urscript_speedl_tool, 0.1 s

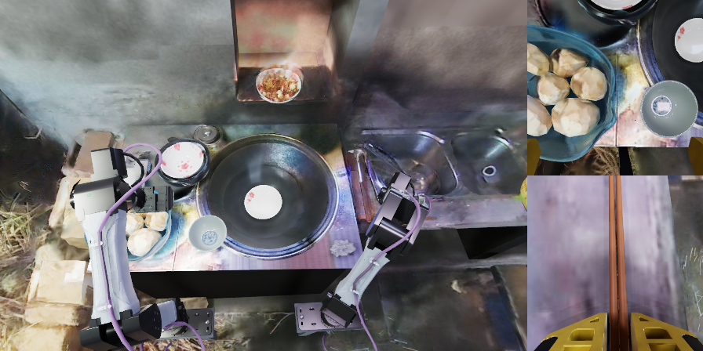R 521 1005 430, 59 81 0, 0 -1 -100, 11. L -303 692 347, 0 90 43, 100 -2 4, 93. Camera 1157, 0 85 52, 100 -1 0

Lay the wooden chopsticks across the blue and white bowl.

speedl(in_tool([0.057, 0.033, -0.154, -0.11, -0.07, -0.11]), a=5) # right
rq_move(255) # right
speedl(in_tool([0.000, 0.000, 0.000, 0.00, 0.00, 0.00]), a=5) # left
rq_move(0) # left
